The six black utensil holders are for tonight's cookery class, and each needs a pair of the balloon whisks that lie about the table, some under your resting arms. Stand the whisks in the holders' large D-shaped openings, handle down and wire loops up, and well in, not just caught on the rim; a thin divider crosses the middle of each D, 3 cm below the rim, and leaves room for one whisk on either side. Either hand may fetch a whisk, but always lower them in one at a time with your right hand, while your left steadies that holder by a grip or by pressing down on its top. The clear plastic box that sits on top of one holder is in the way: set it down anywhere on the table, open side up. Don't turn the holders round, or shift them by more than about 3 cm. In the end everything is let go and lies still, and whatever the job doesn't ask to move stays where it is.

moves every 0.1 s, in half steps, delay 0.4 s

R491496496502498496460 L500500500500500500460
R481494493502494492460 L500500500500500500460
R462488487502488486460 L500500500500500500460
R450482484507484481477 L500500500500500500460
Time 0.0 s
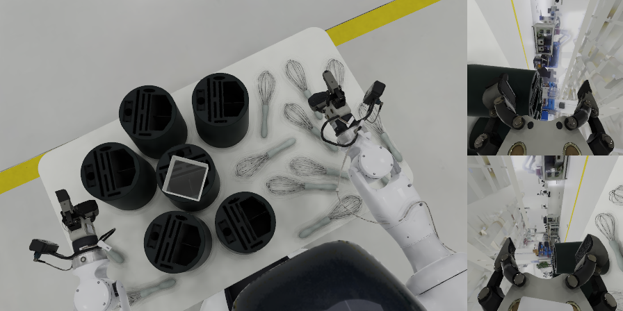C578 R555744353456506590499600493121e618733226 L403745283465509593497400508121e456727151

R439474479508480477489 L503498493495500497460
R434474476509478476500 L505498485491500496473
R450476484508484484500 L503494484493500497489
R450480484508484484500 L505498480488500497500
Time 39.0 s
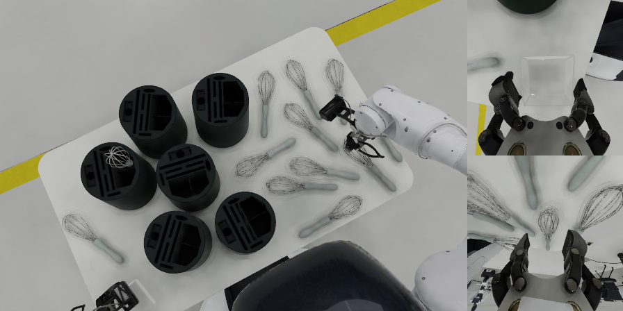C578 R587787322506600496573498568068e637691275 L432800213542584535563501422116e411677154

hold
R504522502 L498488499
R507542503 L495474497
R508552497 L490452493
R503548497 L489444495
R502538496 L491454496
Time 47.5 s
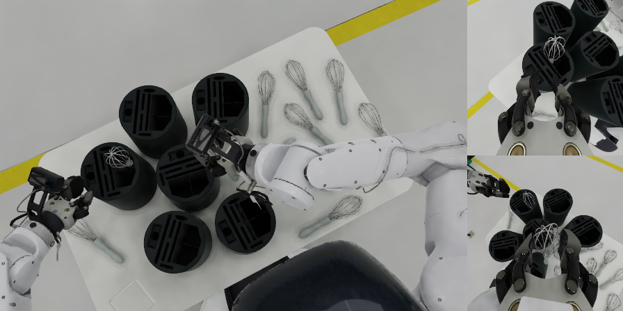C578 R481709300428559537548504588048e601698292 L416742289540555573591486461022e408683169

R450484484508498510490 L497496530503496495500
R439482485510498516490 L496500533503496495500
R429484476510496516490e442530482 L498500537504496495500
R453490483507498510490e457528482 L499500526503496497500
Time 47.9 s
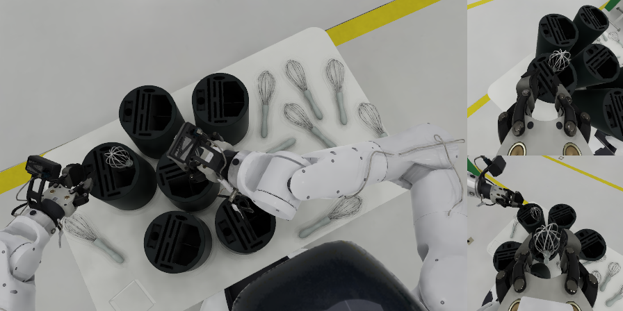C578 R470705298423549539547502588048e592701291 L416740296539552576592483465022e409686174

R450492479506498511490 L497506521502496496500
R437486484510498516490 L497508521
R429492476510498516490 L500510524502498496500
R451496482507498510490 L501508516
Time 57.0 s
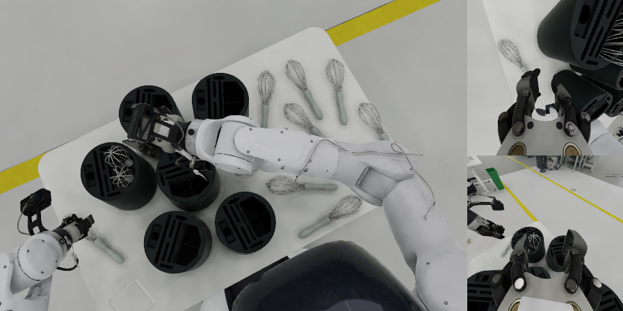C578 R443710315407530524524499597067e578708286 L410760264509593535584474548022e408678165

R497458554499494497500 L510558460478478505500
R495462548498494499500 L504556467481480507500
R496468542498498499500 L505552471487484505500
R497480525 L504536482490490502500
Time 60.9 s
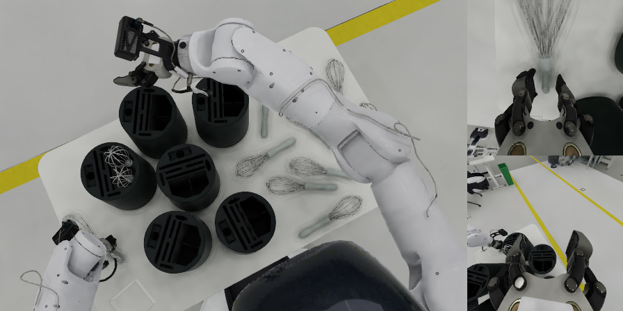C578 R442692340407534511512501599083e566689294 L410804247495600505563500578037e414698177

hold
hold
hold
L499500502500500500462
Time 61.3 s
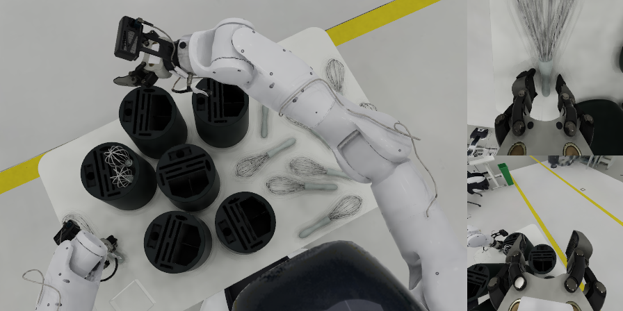C578 R442692340407534511512501599083e566689294 L410805247495600505563500578037e414699177

L499500502500500500462
L499498502500500500475
L499498502500500500489
L499498502500500500489
L499498502500500500489
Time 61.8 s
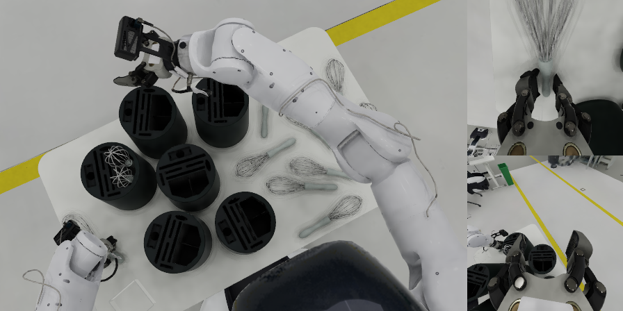C578 R442692340407534511512501599083e566689294 L410806247494600505563500578011e414699177

L500476500
L500454500499498502490
L497428507504502500490
L497412516508506497490
L487400534514514493490
L484396548518524489490
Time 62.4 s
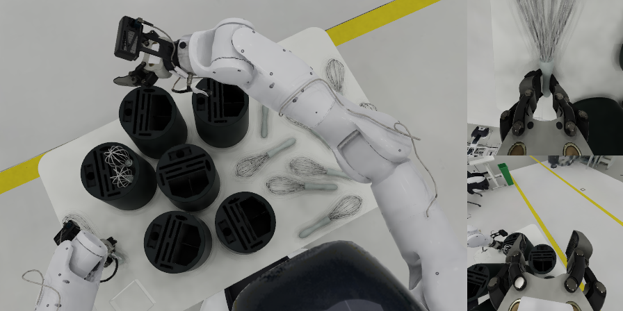C578 R442692340407534511512501599083e566689294 L410802246494600503563501578011e413697176

L477404555522526490490
L476414557526526492490
L477424555526526492490
L475430554526526492490
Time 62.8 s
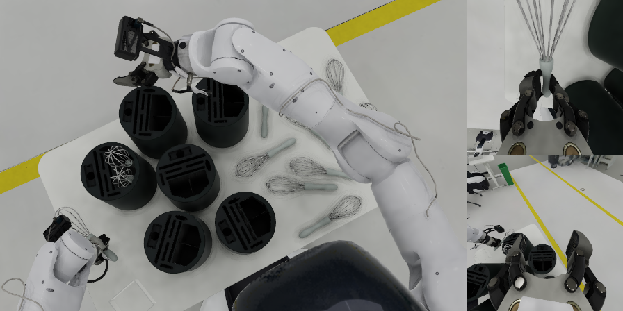C578 R442692340407534511512501599083e566689294 L410783252502599512571490570011e410689172

L477436555525524494490
L478438556527524495490
L482440558529524494490
L484442559529524496490
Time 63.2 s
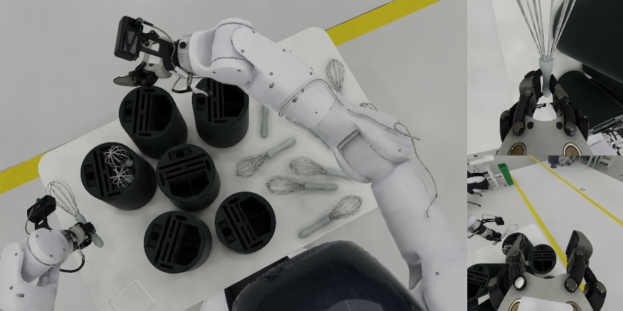C578 R442692340407534511512501599083e566689294 L407768264513595529583473550011e408683171

L485446557529522496490
L487446560530522496490
L489450561531522499490
L491450562533520500490
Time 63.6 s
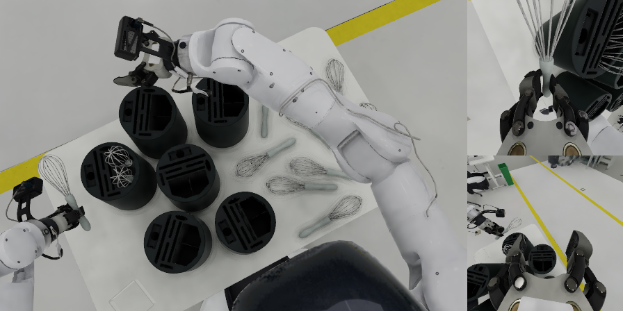C578 R442692340407534511512501599083e566689294 L404756275524587543589462526011e408682173

L496454562533518500490
L497458563533518500490
L505464566533518500490
L508468568535516501490
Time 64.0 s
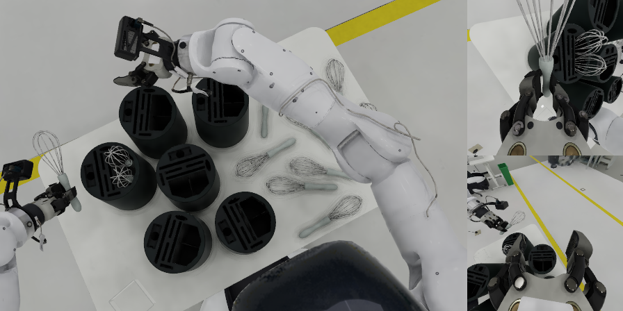C578 R442692340407534511512501599083e566689294 L403746287534575556591458501011e408684178

L516474569535516501490
L519478568535514501490e522532552
L523480570537512502490
L525482569537512502490
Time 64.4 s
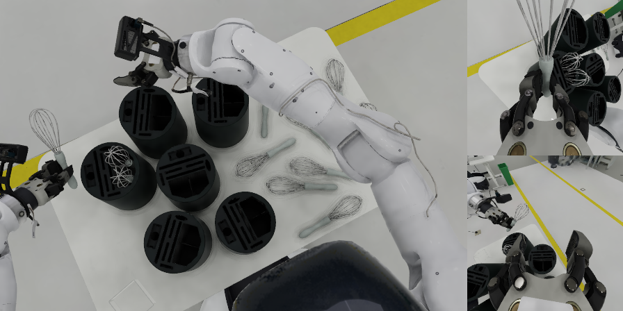C578 R442692340407534511512501599083e566689294 L405738300543560568589461478011e410688186

L518492542520506500490
L520488542520504500490
L525484556530506503490
L526488545523506502490
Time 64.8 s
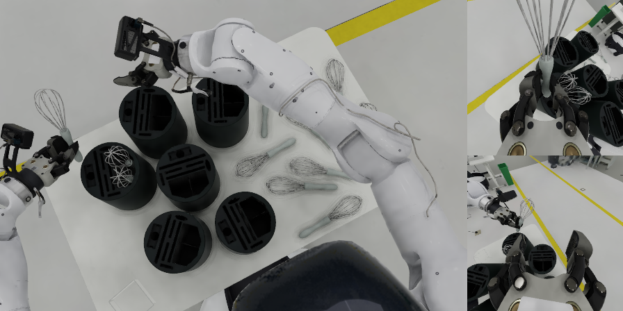C578 R442692340407534511512501599083e566689294 L410735314550542576587471459011e414693196

L526488545522504501490
L530486554527506504490
L536496545522508506490
L537498539519506507490
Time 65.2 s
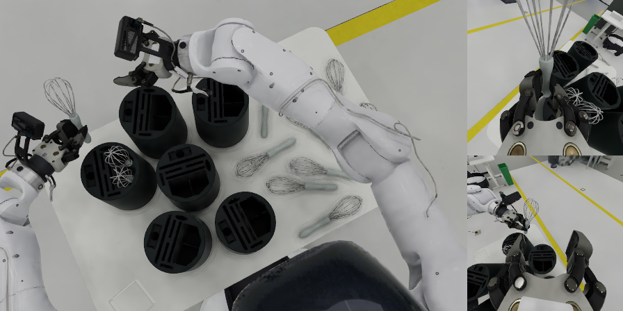C578 R442692340407534511512501599083e566689294 L415733322553530580585479452011e419695205

L541492545522504506490
L550488550523506502490
L553486547520504500490
L558488542517504501490
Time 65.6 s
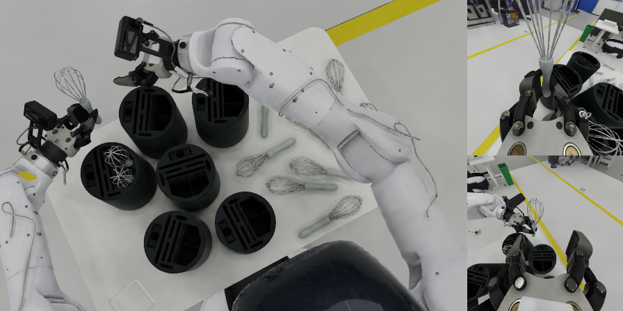C578 R442692340407534511512501599083e566689294 L421730331554517582584491446011e424692216

L543488531513504501490
L538490518506502501490
L534486511
L534486507504500500490e458502463
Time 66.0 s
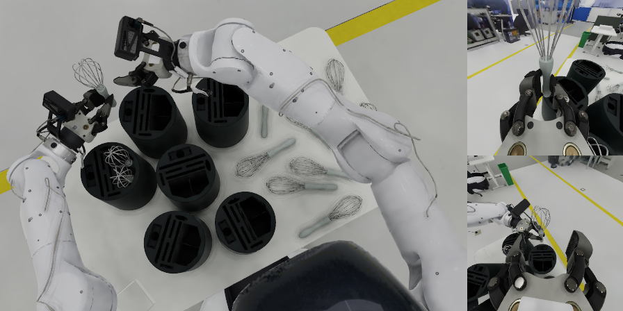C578 R442692340407534511512501599083e566689294 L432727340557504582582500443011e432693226

L529482496e466498469
L527492495
L520490494
L516494494
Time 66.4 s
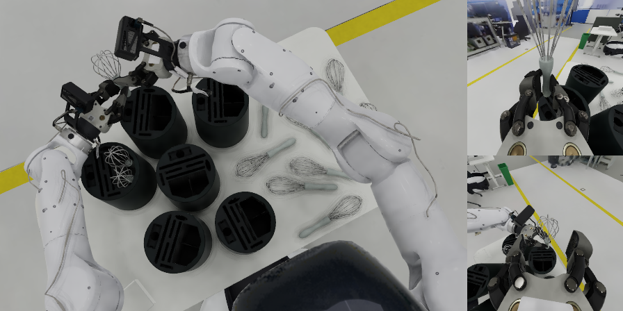C578 R442692340407534511512501599083e566689294 L439725344557501582582503443011e433694226

L513492495
L511492496499500497490
L511492496
L511492496
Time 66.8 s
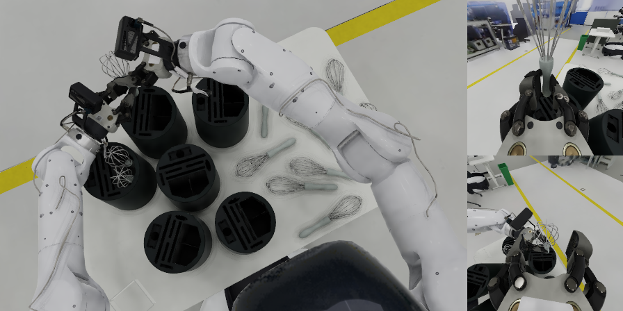C578 R442692340407534511512501599083e566689294 L444724343558502581581503442011e428694221

L508494497
L501496498
hold
L496498500
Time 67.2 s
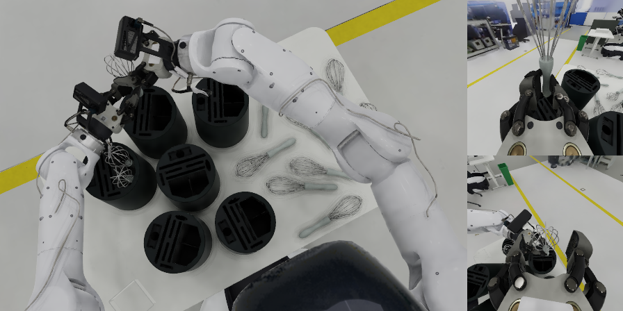C578 R442692340407534511512501599083e566689294 L447723342558502581581502442011e426694219

L497498501
L497498501
L497498501
L497498501
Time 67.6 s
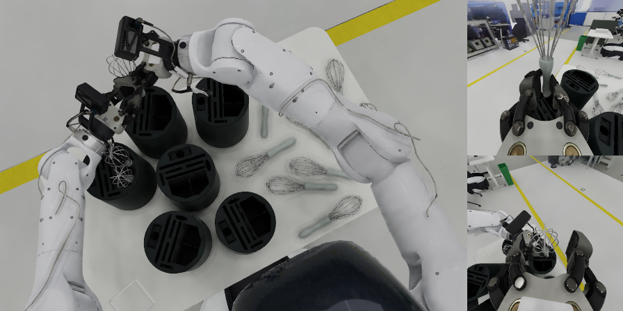C578 R442692340407534511512501599083e566689294 L447723342558501581581502442011e426694218

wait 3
R500500500500500500460
R500500500500500500460
R500500500500500500460
R499502502500500500460
R499502502500500500460
R501500503500500500460
R501500503500500500460
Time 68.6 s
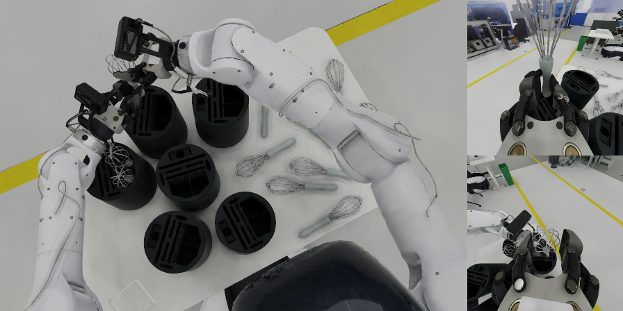C578 R441691339407534511512501599051e566689294 L447722342558501582582502442011e426694218

hold
hold
hold
hold
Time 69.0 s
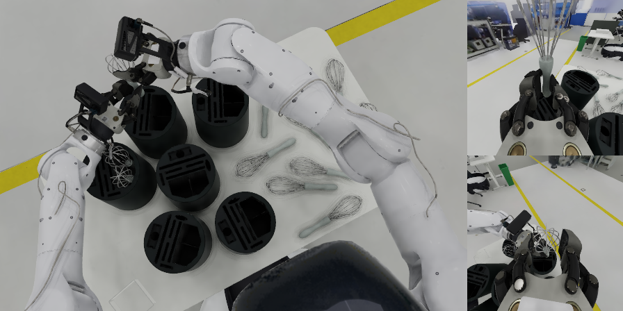C578 R441692339407534510511501599051e566689294 L447723342558501582582502442011e425694218

L501498498499500502514
L501498498499500502511
L500498500500500500508
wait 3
L491498491
L484498477503500499500
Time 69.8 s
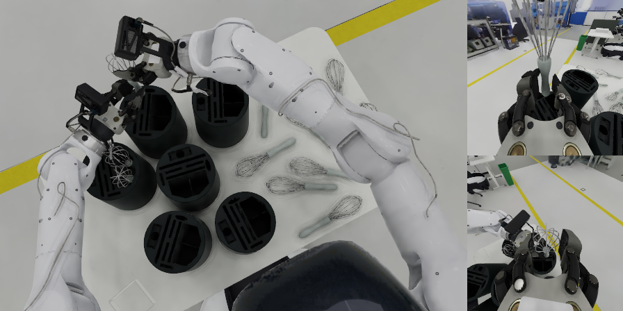C578 R442692340407534511512501599051e566688294 L447723342558502581581502442021e424693216

L467504458497500501500
L455512446488498501500
L464506463490496502500
L473514481480494504500
L475522488469492505500
R505506503498506499490 L470522497464490506500
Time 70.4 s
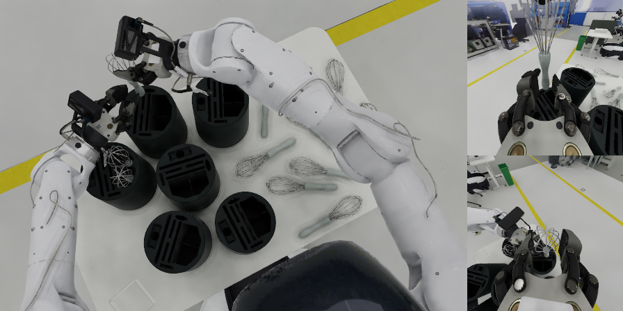C578 R441692340407534511512501599051e566688294 L442722335558504582582501442021e421692212

R511512505498512499490 L479522508464488506500
R517520506496516498490 L489524515466488506500
R519524507494518499490 L492526518466488506500
R521524507494520499490 L496532522466488506500
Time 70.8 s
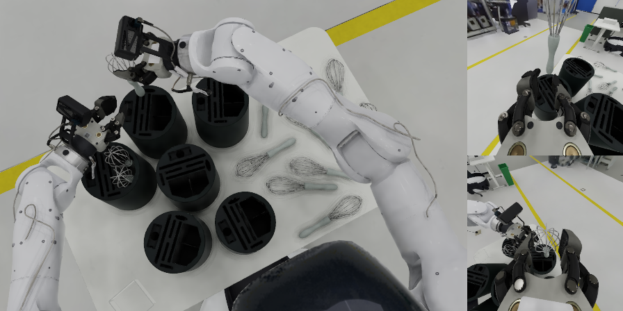C578 R442692340407534512514501599051e567689294 L436727332553522582585492448021e416689207

R521526507496520500490 L498532523469486505500
R517522506496518500490 L499534522473486505500
R515522505496516500490 L502538519478490505500
R512516503497512501490 L505538513485494504500
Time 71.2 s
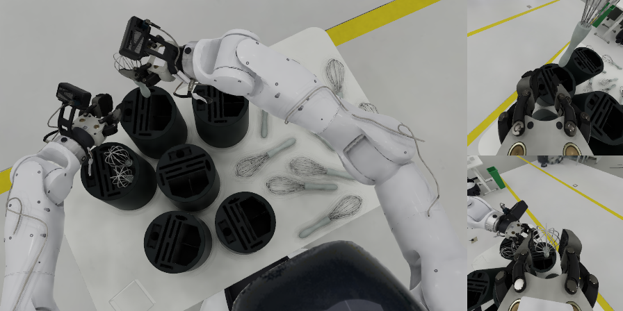C578 R445695342410536524528505596051e571693293 L433734336543545578590483459021e417685210

R510512502497508501490 L505534509489496504500
R507508503497506501490 L502530505492496503500
R505506503500506500490 L502524505495496502500
R504508502500504500490 L500522500
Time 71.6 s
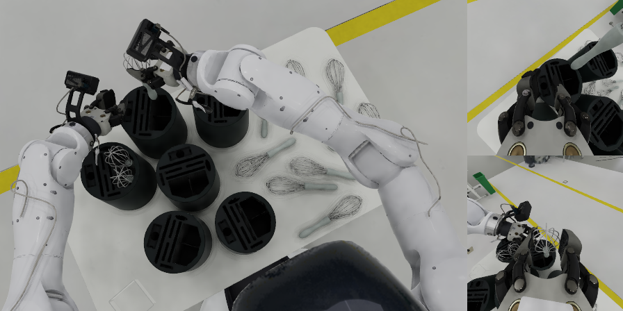C578 R449699344413536534539507592051e574697292 L434741340536558573593481469021e420684216

R503506499499504502490 L499524497
R504508500 L499522497
R503506499498502499490 L501520498
R504506502498504499490 L502520496500502500500
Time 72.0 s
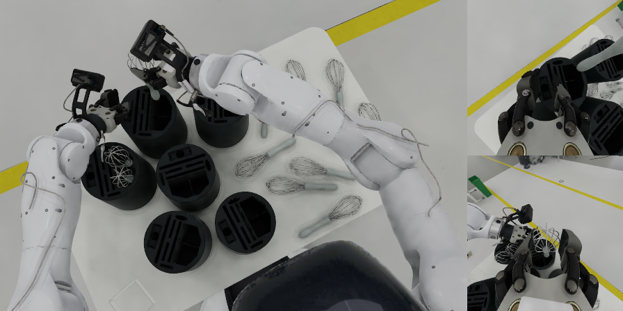C578 R450700345414536537542508590051e575699292 L434745341534561571594481472021e423685219

L499518497
L497512497
L500510496
L500510496
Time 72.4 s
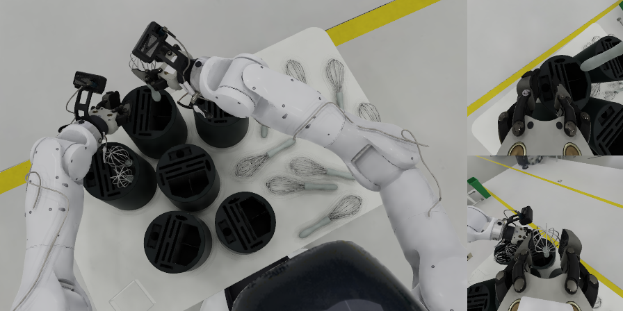C578 R451701345415536539545509589051e575700291 L434748341534561572594481472021e424686220

L500510496
L500510496
L500510496
L500510496
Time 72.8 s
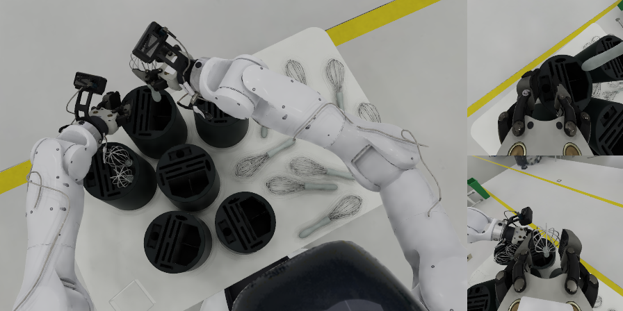C578 R451701345416536539545509589051e575700291 L434748341534561572594481471021e424687220

L500510496
R498514499502500501490 L500508496
R499530497504500500490 L500508496
R499552493 L500508496
R499562493 L500508496
R501572494 L500508496
R502580492 L500508496
R500568491 L500508496
R500568491 L500508496
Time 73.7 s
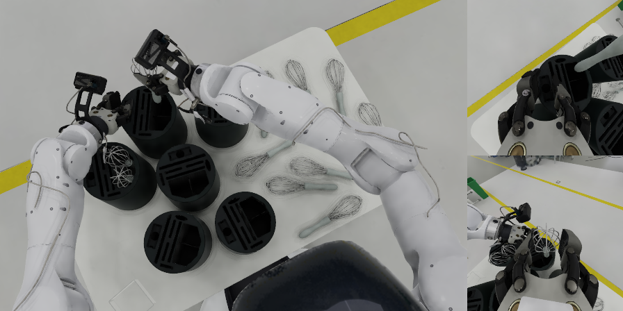C578 R450709344415535540545508589051e576703289 L434748341534561572594481471021e424687220

R497568488 L500508496
R499564488 L500508496
R499556488 L500508496
R498550490 L500508496
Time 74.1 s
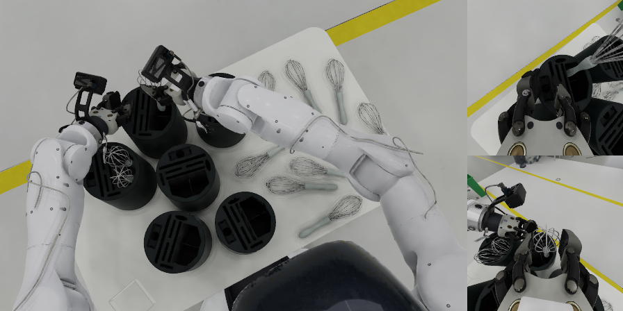C578 R450722344415535541546507589051e577708287 L434748341534561572594481471021e424687220

R498546490 L500508496
R498538490 L500508496
R499530493 L500508496
R499528493 L500508496
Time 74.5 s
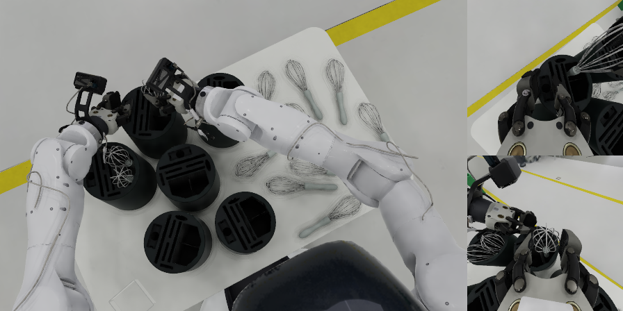C578 R451733342416535541546507589051e577711284 L434748341534561572594481471021e424687220

R498522495 L500508496
R498518495 L500508496
R498516495 L500508496
R498518495 L500508496
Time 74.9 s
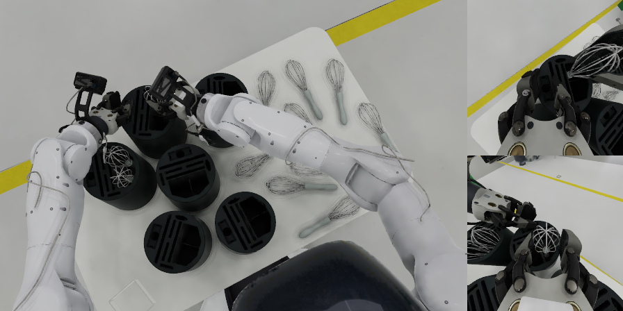C578 R451739341416535540546508589051e576713283 L434748341534561572594481472021e424687220

R496518494 L500508496
R498516495 L500508496
R498508495 L500508496
R497504497 L500508496
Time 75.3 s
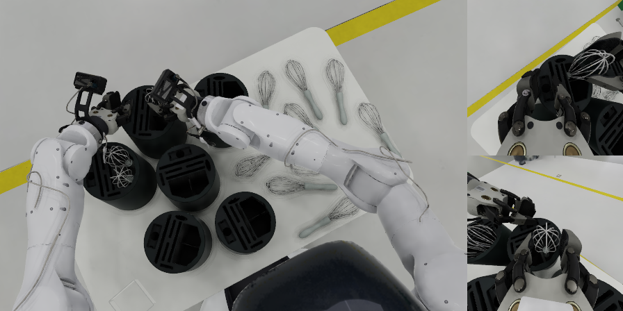C578 R451742341416535541546508589051e576714282 L434748341534561572594481472021e424687220

L500508496
L500508496
L500510496
L500508496
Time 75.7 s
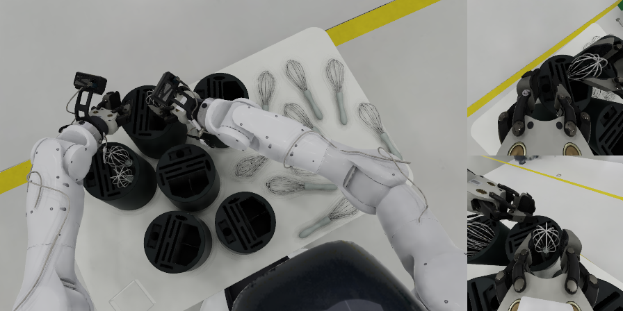C578 R450744340416536540546508589051e576714282 L434748341534561572594481472021e424687220

L500508496
L500508496
L500508496
R500498500500498500518 L500508496
R500498500500500500518 L500508496
R502500501500500500516 L500508496
R502502501500500500505 L500508496
L500508496
R504502502 L500508496
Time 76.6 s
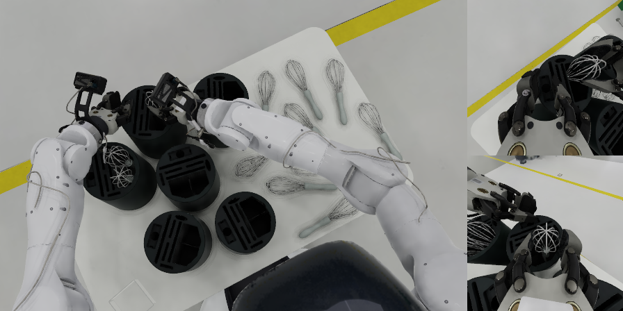C578 R450744340415535540545508589063e575714282 L434748341534561572594481472021e424687220

L500508496
R512492497 L500508496
R521482492 L500508496
R542470486 L500508496
R559464481499502497500 L500510496
R571474480498500490500 L500508496
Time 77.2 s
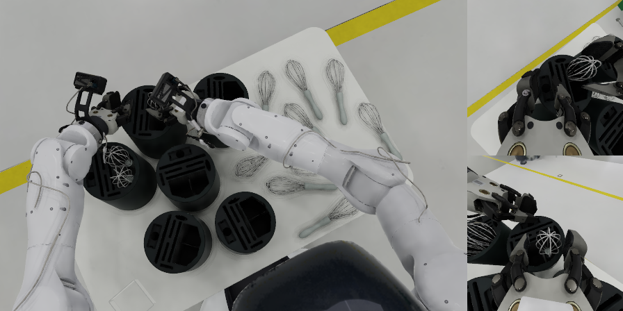C578 R450743339415535539544507589068e577714282 L434748341534561572594481472021e424687220

R574486479496500485500 L500508496
R575490480497500483500 L500508496
R550492488499500488500 L500508496
R549502490498500486500 L500508496
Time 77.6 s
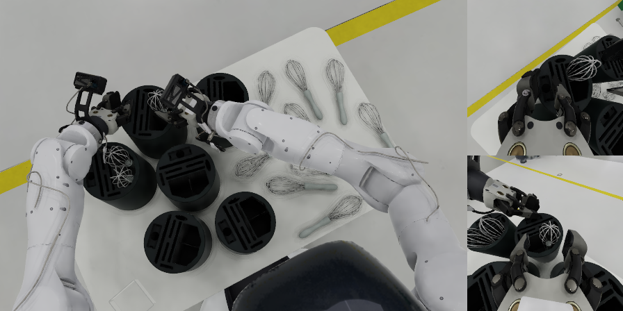C578 R460737335416539539544507589068e587714283 L434748341534561572594481472021e424687220

R561510482496498480500 L500508496
R573510481498498477500 L500508496
R549506490499500484500 L500508496
R547508489497500483500 L500508496
